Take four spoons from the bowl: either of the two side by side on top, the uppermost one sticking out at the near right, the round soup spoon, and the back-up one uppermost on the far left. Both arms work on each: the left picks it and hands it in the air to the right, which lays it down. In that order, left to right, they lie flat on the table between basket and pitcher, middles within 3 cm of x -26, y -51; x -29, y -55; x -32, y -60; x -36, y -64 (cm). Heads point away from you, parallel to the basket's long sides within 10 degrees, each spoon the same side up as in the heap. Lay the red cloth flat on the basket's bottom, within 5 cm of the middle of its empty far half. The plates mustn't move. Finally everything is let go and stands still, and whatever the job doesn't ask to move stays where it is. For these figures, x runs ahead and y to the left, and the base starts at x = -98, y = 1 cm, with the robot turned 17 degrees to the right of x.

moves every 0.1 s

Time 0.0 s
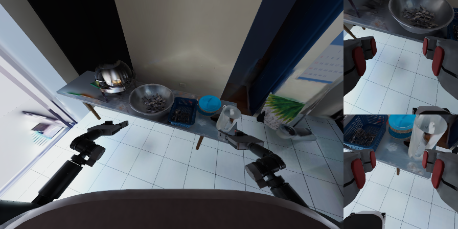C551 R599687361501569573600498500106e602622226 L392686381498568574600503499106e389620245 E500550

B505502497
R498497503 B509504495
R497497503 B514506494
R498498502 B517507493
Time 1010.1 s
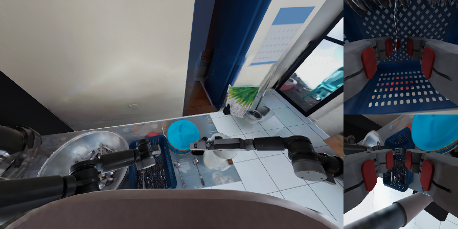C551 R528658320427564525569570519030e650594256 L459733336497598521401499488037e426605274 E500550

L500500500
hold
R500499500500500500505 L501499501500500500505
hold
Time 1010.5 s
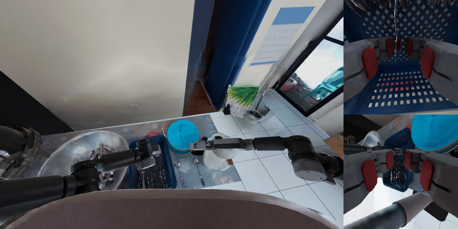C551 R528658320427564525569570519028e650594256 L459733336497598521401499488033e426605274 E500550

hold
R500500500500500500506
hold
hold
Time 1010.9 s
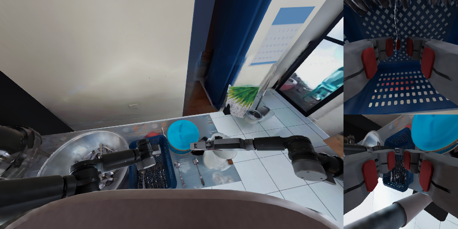C551 R528658320427564525569570519025e650594256 L459733336497598521401499488034e426605274 E500550

hold
hold
hold
hold
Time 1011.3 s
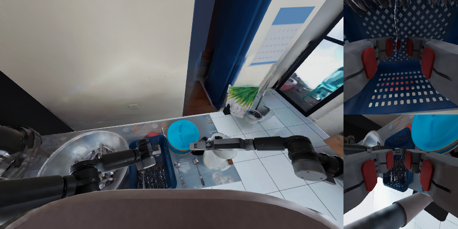C551 R528658320427564525569570519031e650594256 L459733336497598521401499488034e426605274 E500550

hold
hold
hold
R500499500500500500505
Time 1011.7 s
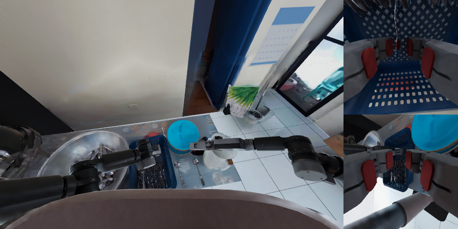C551 R528658320427564525569570519033e650594256 L459733336497598521401499488034e426605274 E500550

hold
hold
R500500500500500500505
hold
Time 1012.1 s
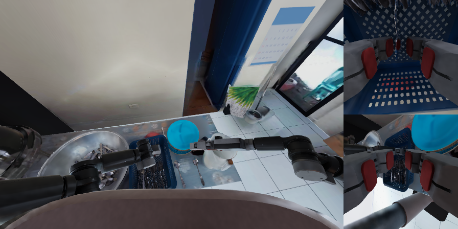C551 R528658320427564525569570519028e650594256 L459733336497598521401499488034e426605274 E500550

hold
R500499500500500500506 L499500500500500500495
L499500500500500500495
L500500500500500500495
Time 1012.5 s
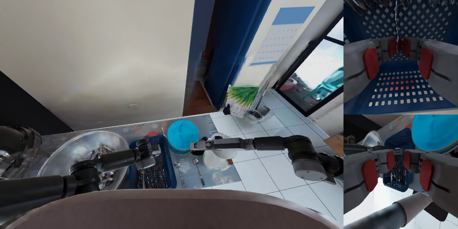C551 R528658320427564525569570520026e650594256 L459733336497598521401499488021e426605274 E500550

hold
hold
L500501500500500500496
L500501500500500500491
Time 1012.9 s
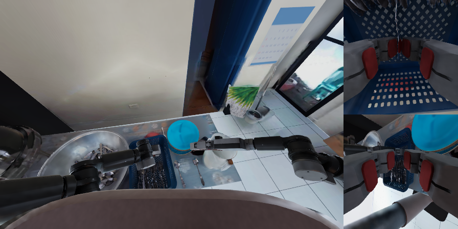C551 R528658320427564525569570520026e650593256 L459734336497598521401499488015e426604274 E500550

R500500500500500500506 L500501500
hold
L500501501
R501500500500500500506
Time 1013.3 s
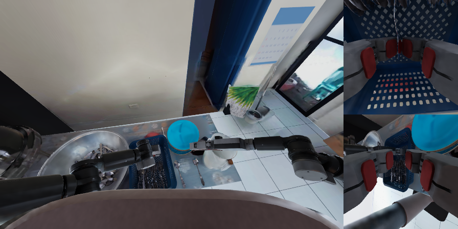C551 R528658320427564525568570520032e650593256 L458734336497598521401499488012e427604274 E500550

hold
hold
hold
hold
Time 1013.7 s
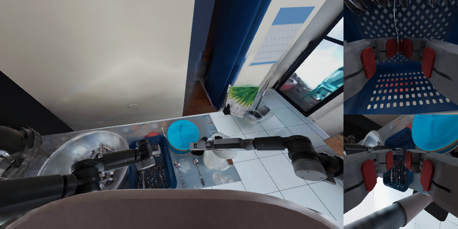C551 R528658320427564525568570520029e650593256 L458734336497598521401499488012e427604274 E500550

hold
hold
hold
hold
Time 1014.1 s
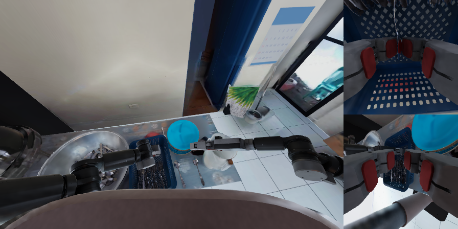C551 R528658320427564525568570520028e650593256 L458734336497598521401499488012e427604274 E500550

hold
hold
hold
hold
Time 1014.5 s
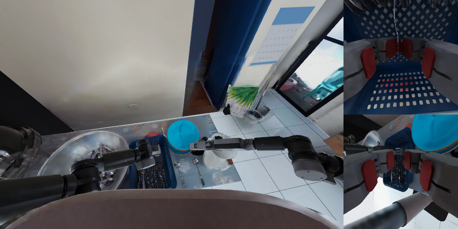C551 R528658320427564525568570520030e650593256 L458734336497598521401499488012e427604274 E500550

R500499499500500500505
hold
hold
R500500500500500500505
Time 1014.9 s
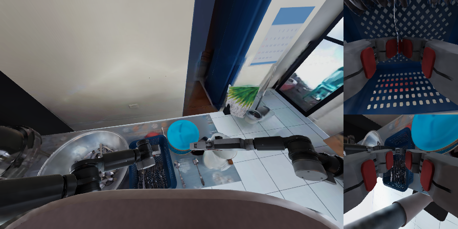C551 R528658320427564525569570520032e650593256 L458734336497598521401499488012e427604274 E500550

hold
hold
R500500500500500500506
hold
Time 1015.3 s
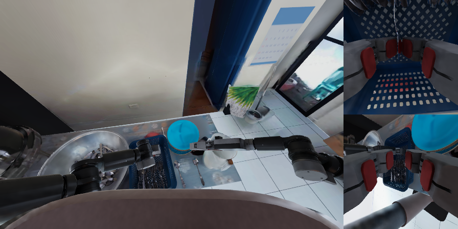C551 R528658320427564525568570520028e650593256 L458734336497598521401499488012e427604274 E500550

hold
R500499500500500500505
hold
hold
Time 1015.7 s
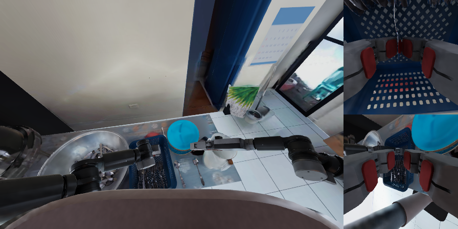C551 R528658320427564525568570520025e650593257 L458734336497598521401499488012e427604274 E500550

hold
hold
hold
hold
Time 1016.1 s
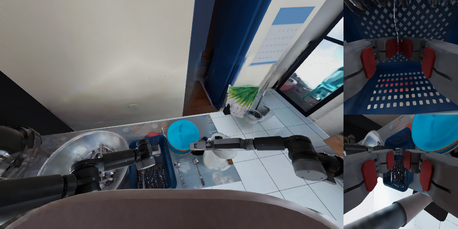C551 R528658320427564525568570520030e650593257 L458734336497598521401499488012e427604274 E500550

R500500500500500500505
hold
hold
R500499500500500500507
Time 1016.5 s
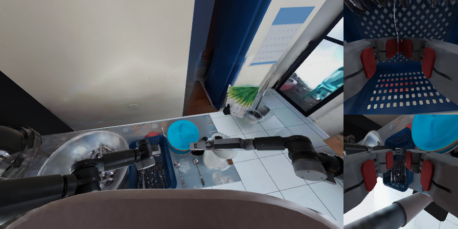C551 R528658320427564525568570520032e650593257 L458734336497598521401499488012e427604274 E500550

hold
hold
R500500500500500500506
hold
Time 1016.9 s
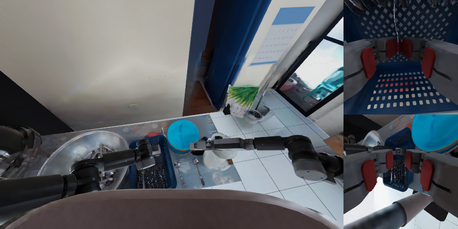C551 R528658320427564525568570520028e650593257 L458734336497598521401499488012e427604274 E500550

hold
hold
hold
hold
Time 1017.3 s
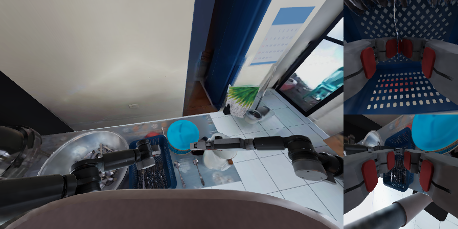C551 R528658320427564525568570520028e650593257 L458734336497598521401499488012e427604274 E500550

hold
hold
hold
hold
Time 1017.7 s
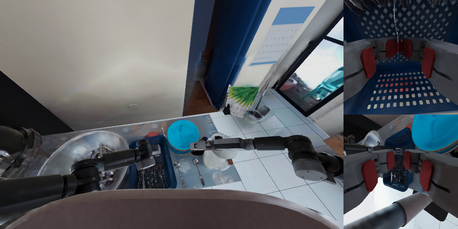C551 R528658320427564525568570520030e650593257 L458734336497598521401499488012e427604274 E500550

R500500500500500500506
hold
hold
hold
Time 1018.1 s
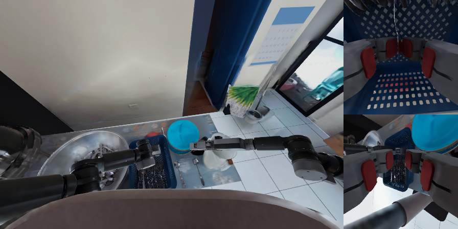C551 R528658320427564525569570520032e650593257 L458734336497598521401499488012e427604274 E500550

hold
hold
hold
hold
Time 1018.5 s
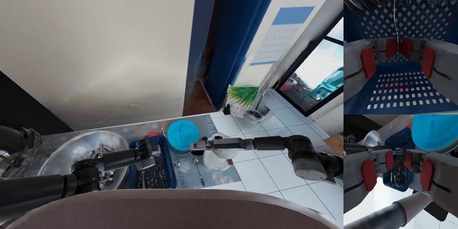C551 R528658320427564525569570520031e650593257 L458734336497598521401499488012e427604274 E500550

hold
hold
hold
hold
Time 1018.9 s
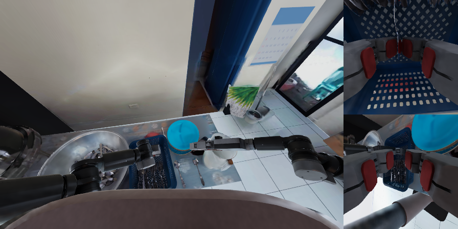C551 R528658320427564525568570520031e650593257 L458734336497598521401499488012e427604274 E500550

hold
R500499500500500500506
hold
hold
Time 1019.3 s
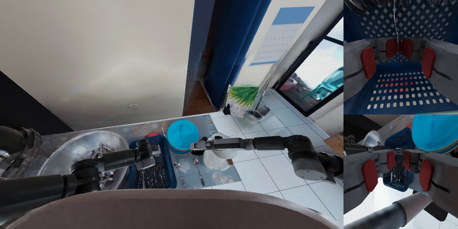C551 R528658320427564525568570520028e650593257 L458734336497598521401499488012e427604274 E500550

R501500500500500500505
hold
hold
hold
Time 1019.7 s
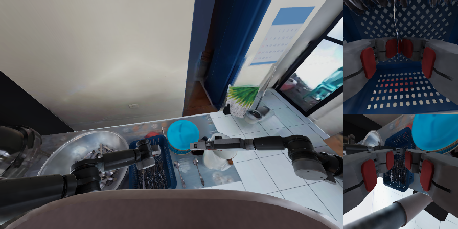C551 R528658320427564525568570520032e650593257 L458734336497598521401499488012e427604274 E500550

hold
hold
hold
R500500500500500500506
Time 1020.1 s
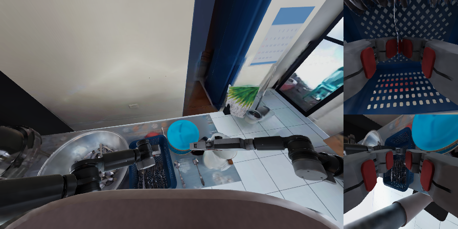C551 R528658320427564525568570520032e650593257 L458734336497598521401499488012e427604274 E500550

hold
hold
R500499500500501500505
hold
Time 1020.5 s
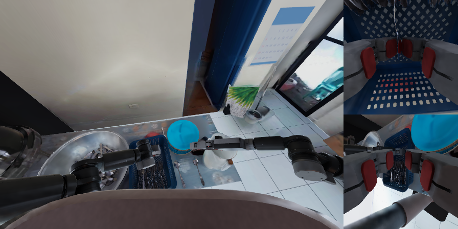C551 R528658320428564525569570519029e650593257 L458734336497598521401499488012e427604274 E500550

hold
hold
hold
hold
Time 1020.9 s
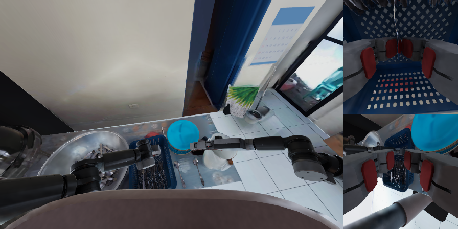C551 R528658320427564525569570520027e651593257 L458734336497598521401499488012e427604274 E500550

hold
R500500500500500500506
hold
hold
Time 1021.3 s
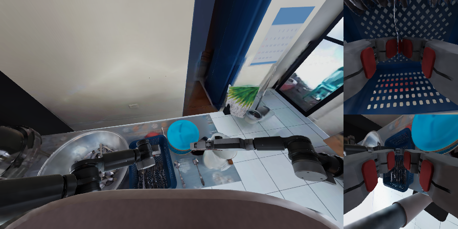C551 R528658320427564525569570519029e651593257 L458734336497598521401499488012e427604274 E500550

R500500500500500500506
hold
hold
hold
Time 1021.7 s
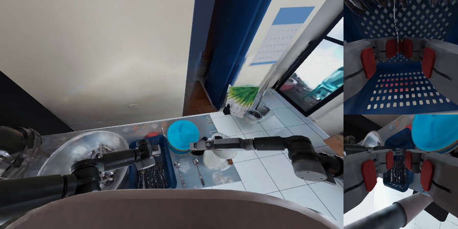C551 R528658320427564525569570519032e651593257 L458734336497598521401499488012e427604274 E500550

hold
hold
hold
hold
